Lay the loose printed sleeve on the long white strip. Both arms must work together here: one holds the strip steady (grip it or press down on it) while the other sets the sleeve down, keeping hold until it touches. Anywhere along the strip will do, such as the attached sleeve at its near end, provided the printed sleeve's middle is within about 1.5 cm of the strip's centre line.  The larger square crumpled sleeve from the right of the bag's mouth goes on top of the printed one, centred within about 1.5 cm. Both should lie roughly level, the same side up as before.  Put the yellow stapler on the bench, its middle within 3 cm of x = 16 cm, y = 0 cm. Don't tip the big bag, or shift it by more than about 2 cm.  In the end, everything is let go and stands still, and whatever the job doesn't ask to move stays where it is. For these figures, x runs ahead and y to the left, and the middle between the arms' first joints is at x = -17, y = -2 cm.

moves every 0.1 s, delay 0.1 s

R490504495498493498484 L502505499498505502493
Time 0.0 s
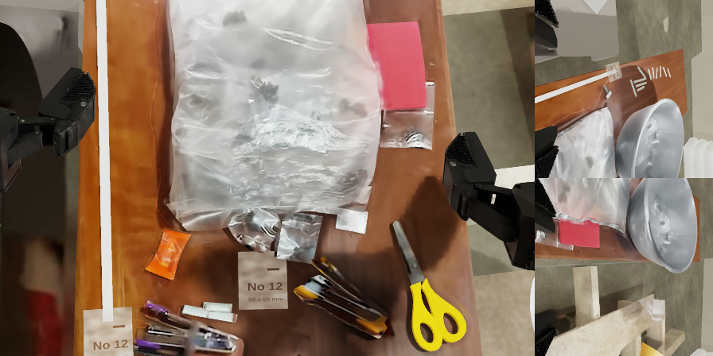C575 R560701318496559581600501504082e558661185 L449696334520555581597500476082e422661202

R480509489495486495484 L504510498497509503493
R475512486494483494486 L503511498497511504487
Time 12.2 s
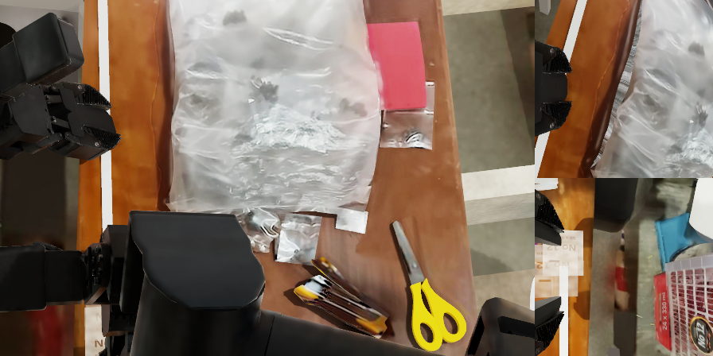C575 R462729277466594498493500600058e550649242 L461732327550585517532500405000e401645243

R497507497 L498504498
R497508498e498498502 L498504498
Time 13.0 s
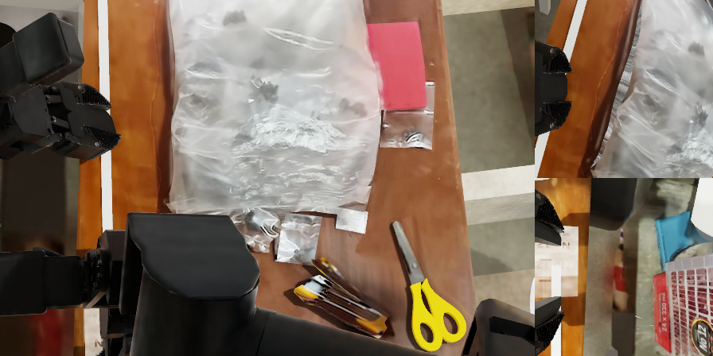C575 R461734277466594498493499600058e549649242 L461732327550585517532500405000e401645243

R498503496 L498504498
R498503496 L498504498
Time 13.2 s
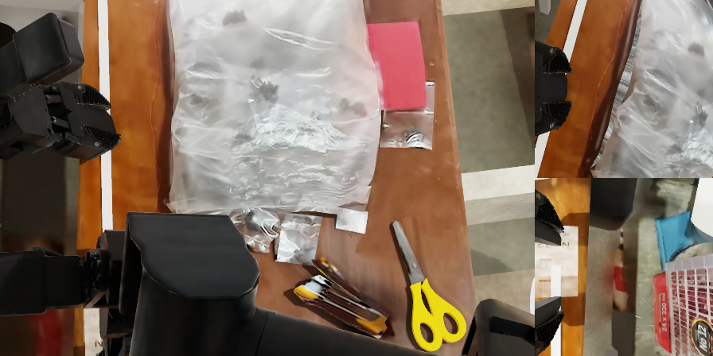C575 R461734277466594498493499600058e549649242 L461732327550585517532500405000e401645243

R499503496 L498504498
R499502496 L498504498
R499502496 L498504498
R499502496 L498504498
R499502496 L498504498
R499502496 L498504498
R499502496 L498504498
R499502496 L498504498
R499502496 L498504498
R499502496499500500514 L498504498
R499502496499500500510 L498504498
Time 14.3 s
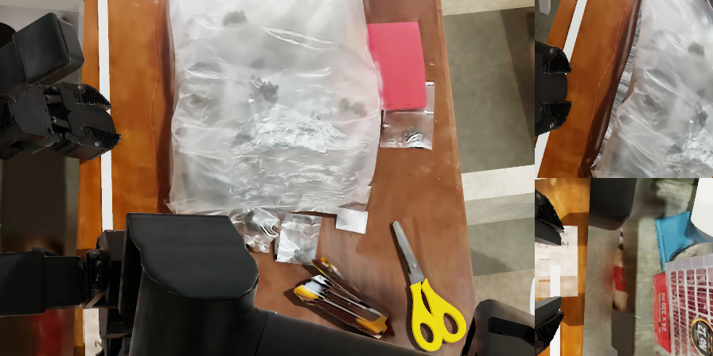C575 R461734277466594498493499600059e549649242 L461732327550585517532500405000e401645243

R499499497499499500508 L498504498
R499496499 L498504498
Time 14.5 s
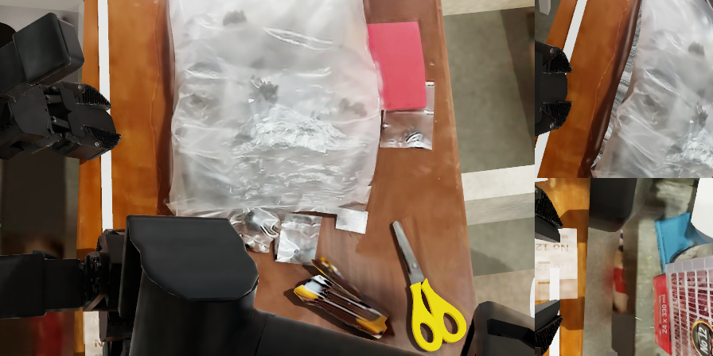C575 R461735276466594497492500600066e548649241 L461732327550585517532500405000e401645243

R500489500 L498497498
R502484501 L498490498
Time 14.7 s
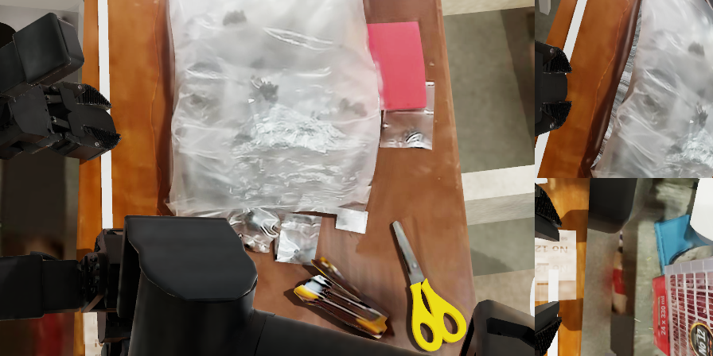C575 R460734276466594497492500600068e549649242 L461732327550585517533500405000e400645243

R512481502500506499477 L494477498500500500540
R521481503500512498477 L491466500501500500540
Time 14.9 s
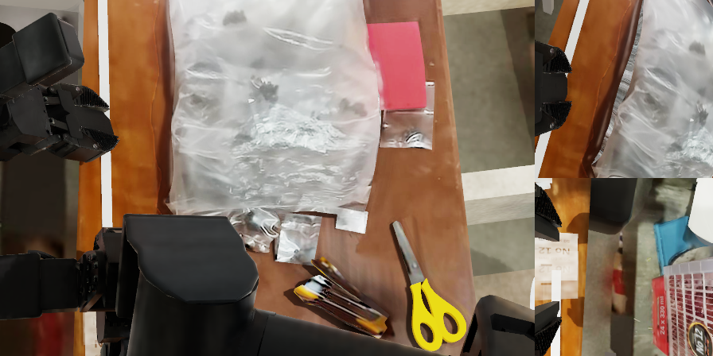C575 R462730276466594497493500600066e550648242 L460730326549585517533500406003e399644242

R517486502500510498481 L491472501501500500540
R521492501500508499491 L490478500500501499540
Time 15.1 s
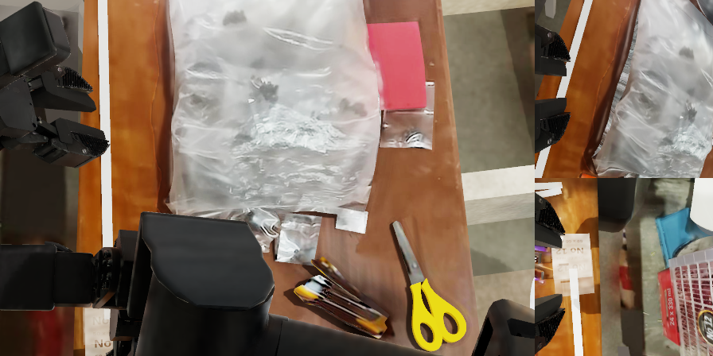C575 R466727276468595500501501600050e552649241 L458724326549586517533501406031e396643241

R531497501500509499500 L485480498499500499540
R539499502499511498500 L480477500500499500536
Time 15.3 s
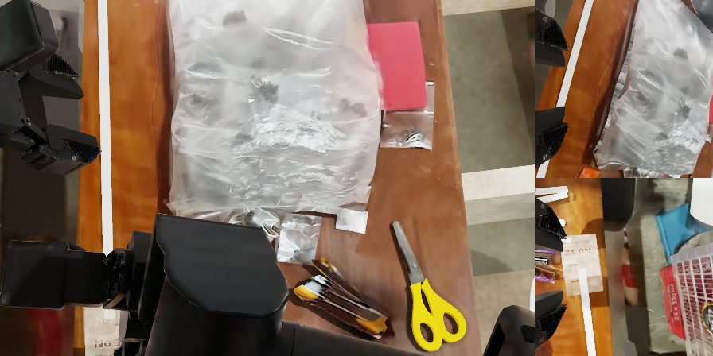C575 R471726276469595501506501600045e555650240 L456720325549585517532500405053e393641241

R521498501499506499500e514500497 L488485500501500500522
R522498502500506499500 L493491500500501500511
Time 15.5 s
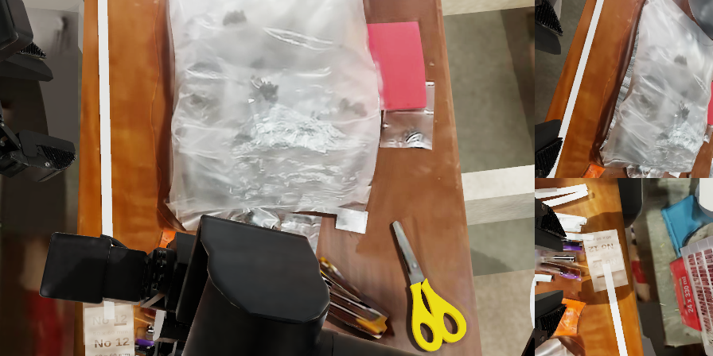C575 R477726276470595502513502599045e560650238 L453716325549586517533500406075e391639240

R531498503500508498500 L495493499
R539500502500510498500 L493490501
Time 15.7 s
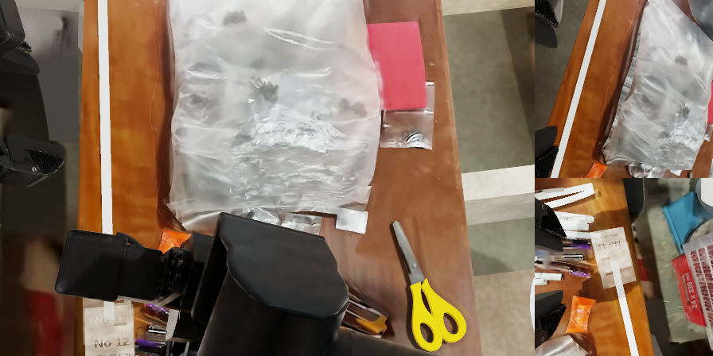C575 R482726277471596504517501599045e562650237 L452716324549586516532500405083e390639240

R525499502500507499500 L495491502
R526499501500507499500 L497495501
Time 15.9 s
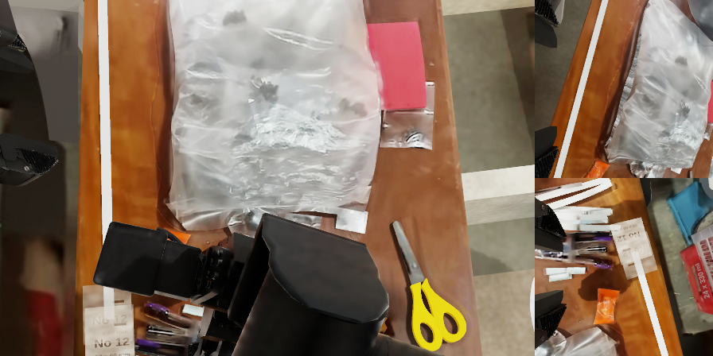C575 R489726277473596505523501597045e567651235 L450714325549586516532500405083e389638239

R531498502500509498500 L500497500
R540500502499511497500 L500497500
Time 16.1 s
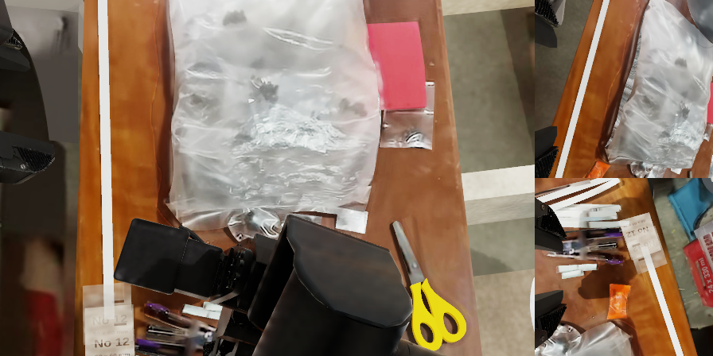C575 R494726277474596506528501596045e569651233 L450714325549586517532500405083e388638239

R526499502500507499500 L500497501
R527499502500507499500 L500497501
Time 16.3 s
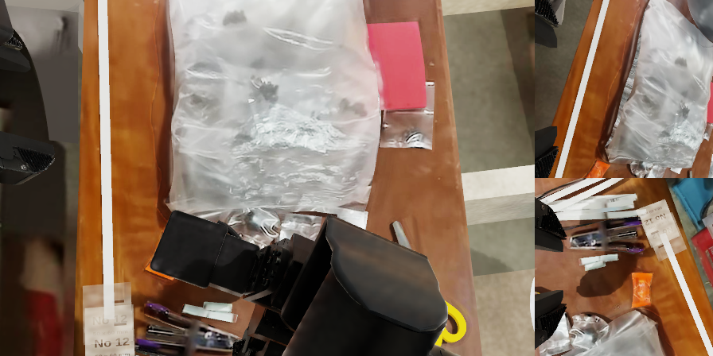C575 R501726278476597507534501594045e573651230 L450714325549586516532500405083e388638239

R530499501500508499500 L500498501
R534500502500509498500
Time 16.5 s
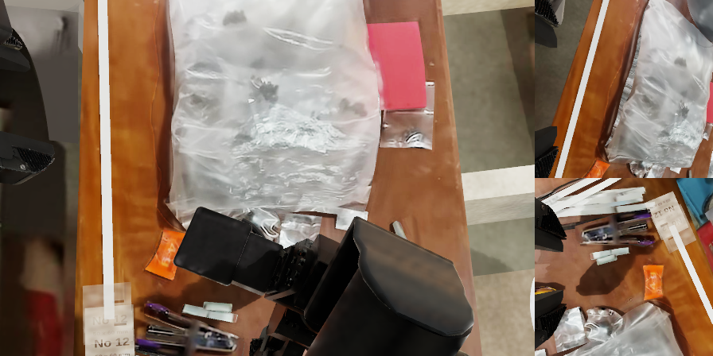C575 R506726278477597508538501593045e575651228 L450714325549586516532500405083e388637239

R527500501499507498500
R515499501500504499500
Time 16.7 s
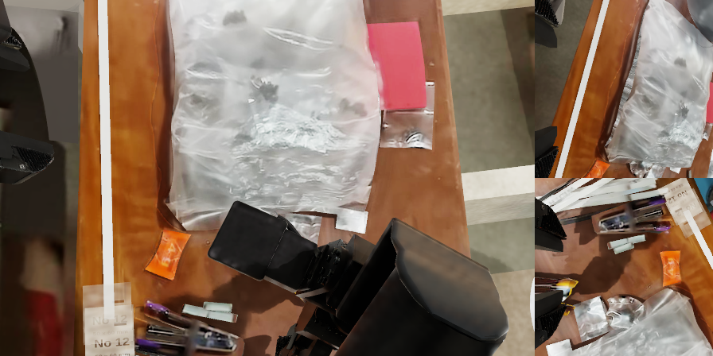C575 R512727278479597509543501590045e578651225 L450713325549586516532500405083e388637239

R513499502500504499500
R514499501500505499500
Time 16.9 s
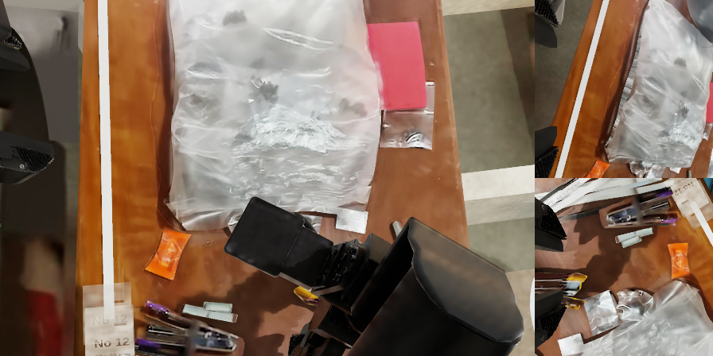C575 R515727278480597510545501589045e579651224 L450713325549586516532500405083e388637239

R515499501500506499500
R511500498499505499500
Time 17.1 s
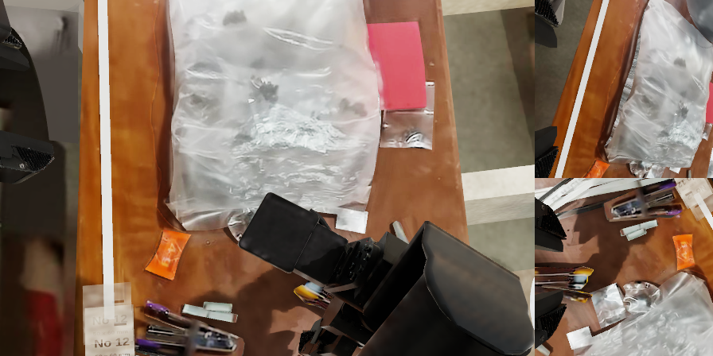C575 R518726279481597511548500588045e579652222 L450713325549586516532500405083e388637239

R507501497498504499500e488509486
R506502496498503499500
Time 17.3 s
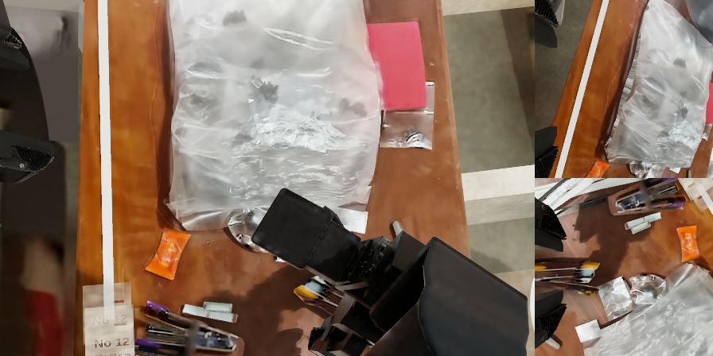C575 R520726279482598511550499586045e578654218 L450713325549586516532500405083e388637239

R507501499499503500500
R508500501500503500500
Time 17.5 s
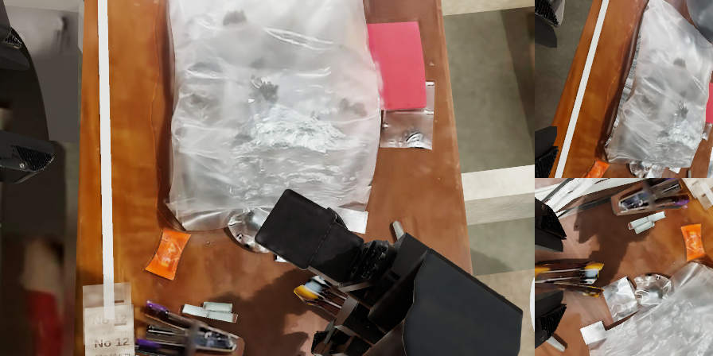C575 R522727278482598510552500585045e577655217 L450713325549586516532500405083e388637239

R508500501500503499500
R505499501
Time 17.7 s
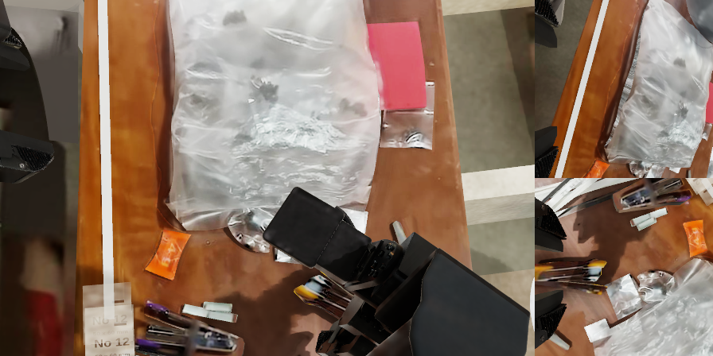C575 R523727279483598511553500585045e577655216 L450713325549586516532500405083e388637239

R501500499
hold
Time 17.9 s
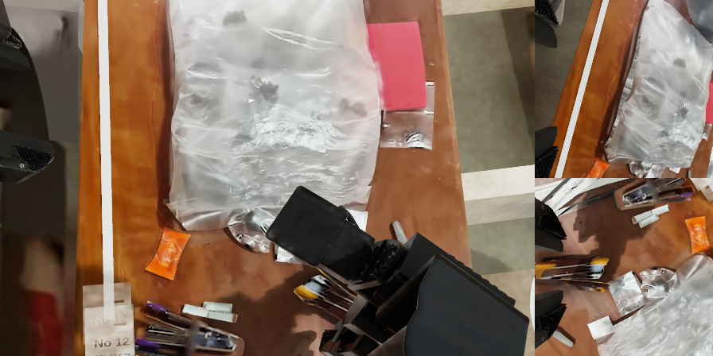C575 R524727278483598511554500584045e576656215 L450713325549586516532500405083e388637239

hold
hold
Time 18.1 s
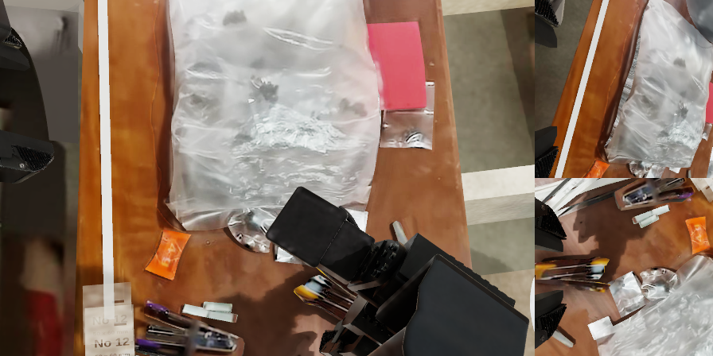C575 R524727278484598511554500584045e576656215 L450713325549586516532500405083e388637239

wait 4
R499505503
R497509506500501500500
R498511504
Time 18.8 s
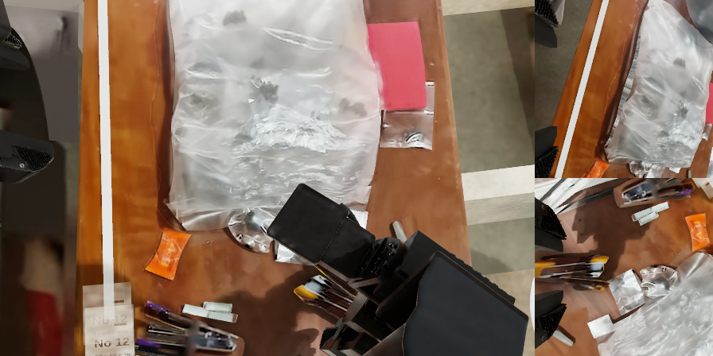C575 R524728279484598511555500584045e575656215 L450713325549586516532500405083e388637239

R499510501
R500510500e491506490
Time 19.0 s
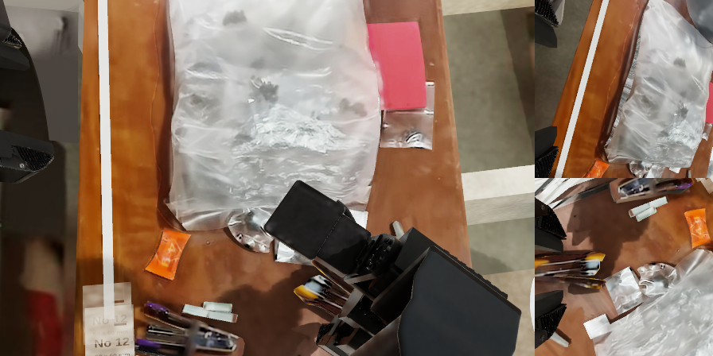C575 R523730280484598511555500583045e574657215 L450713325549586516532500405083e388637239

R499509500e489506489
R499508497499500501478
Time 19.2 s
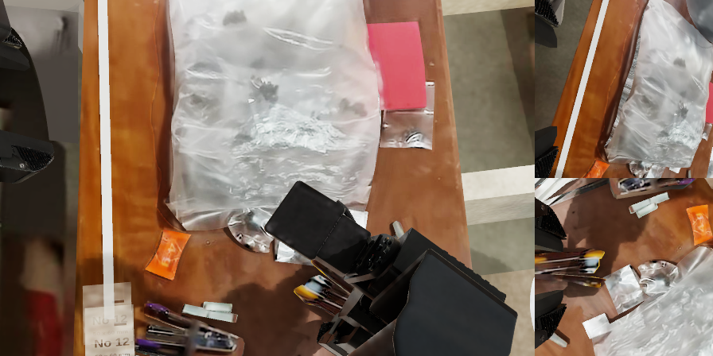C575 R523731281484598512555499583045e572658213 L450713325549586516532500405083e388637239

R500504499500500500478
R500500501500500500482
